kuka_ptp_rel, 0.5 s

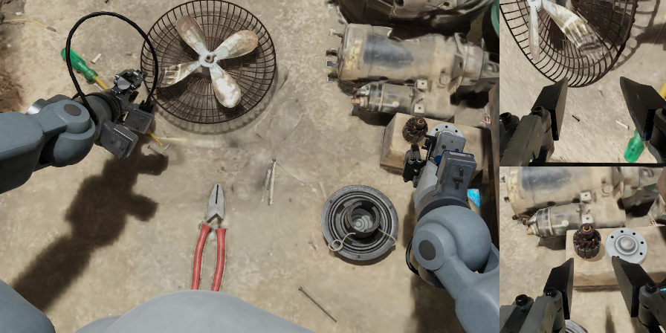R joints -34 51 -34 97 71 -21 42, 546 -111 194, 70 15 -70, 20 -98 -1, 36. L joints 48 -28 30 -80 27 16 6, 495 432 102, 69 3 -72, -71 22 -67, 45. Camera 87 23 1203, 29 12 -95, 39 -92 0

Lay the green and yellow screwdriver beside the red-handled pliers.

R: PTP_REL {A1 -2.37, A2 -5.01, A3 -0.74, A4 6.62, A5 0.56, A6 1.76, A7 2.55}
R: GRIP(44.2)
L: PTP_REL {A1 -12.59, A2 -3.54, A3 3.36, A4 8.96, A5 8.51, A6 -6.44, A7 26.52}
L: GRIP(52.0)
